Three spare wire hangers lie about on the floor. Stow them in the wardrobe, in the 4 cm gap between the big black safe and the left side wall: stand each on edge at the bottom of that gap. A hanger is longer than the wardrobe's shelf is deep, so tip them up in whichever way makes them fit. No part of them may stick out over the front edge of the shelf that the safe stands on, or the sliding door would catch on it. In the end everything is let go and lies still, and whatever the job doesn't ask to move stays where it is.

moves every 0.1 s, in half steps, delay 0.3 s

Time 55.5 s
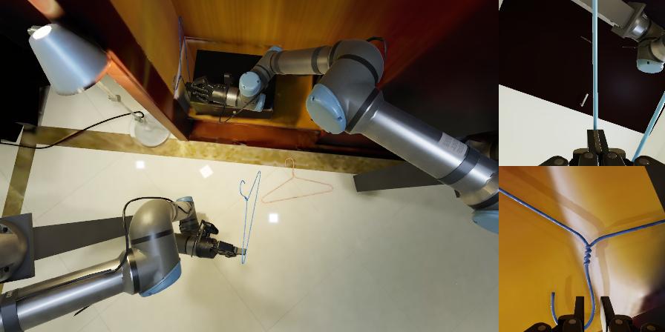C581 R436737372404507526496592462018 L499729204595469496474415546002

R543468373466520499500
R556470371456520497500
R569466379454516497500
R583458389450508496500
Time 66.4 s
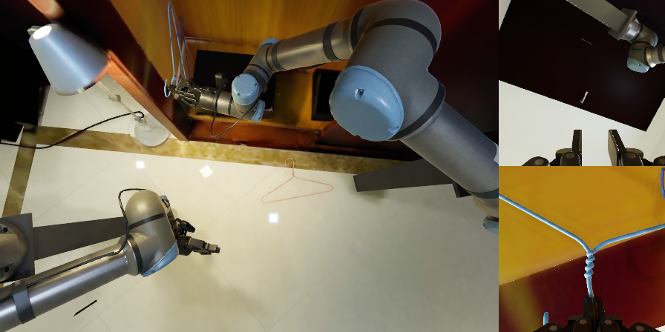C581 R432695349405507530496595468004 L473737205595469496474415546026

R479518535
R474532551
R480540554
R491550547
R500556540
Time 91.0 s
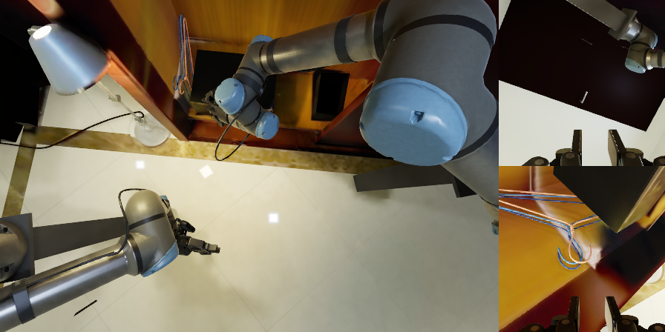C581 R464705339438563547521571432026 L473737205595469496474415546026

R510494501
hold
hold
hold
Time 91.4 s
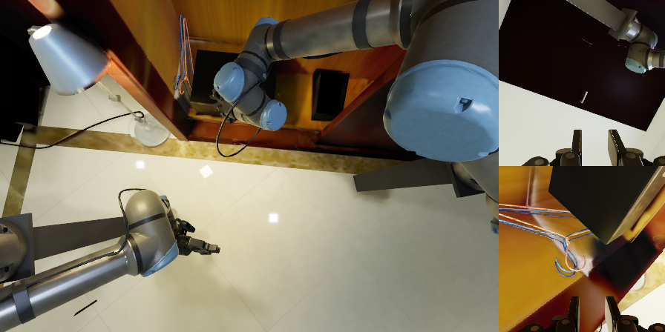C581 R470699339444570544527565429026 L473737205595469496474415546026

hold
hold
hold
hold
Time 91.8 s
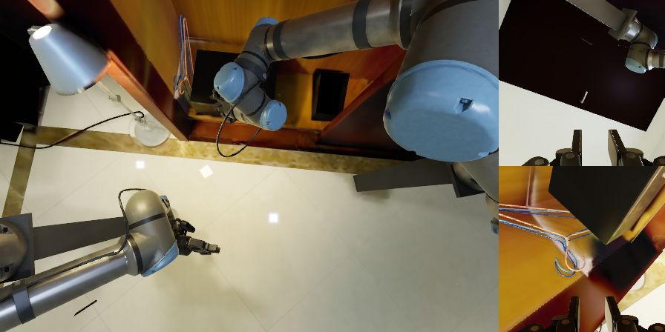C581 R471699339444570544527565429026 L473737205595469496474415546026

hold
hold
hold
hold
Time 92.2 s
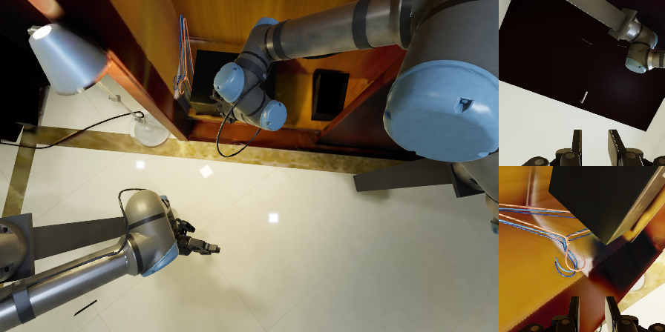C581 R471699339444570544527565429026 L473737205595469496474415546026

hold
hold
hold
hold
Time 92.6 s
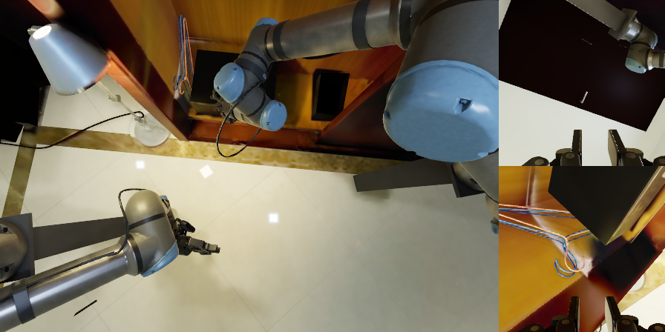C581 R471699339444570544527565429026 L473737205595469496474415546026

done
